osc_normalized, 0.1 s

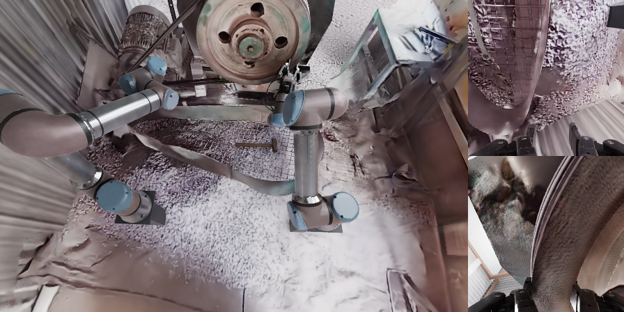R 689 -281 771, 91 -19 36, 5 93 38, 43. L 463 462 640, -9 49 -87, -94 24 24, 42. Camera -179 -9 1555, 41 0 -91, 4 -100 2

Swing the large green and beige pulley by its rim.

[-0.031, 0.198, -0.097, 0.269, 0.038, 0.014, -0.90, 0.000, 0.000, 0.000, 0.000, 0.000, 0.000, 0.04]
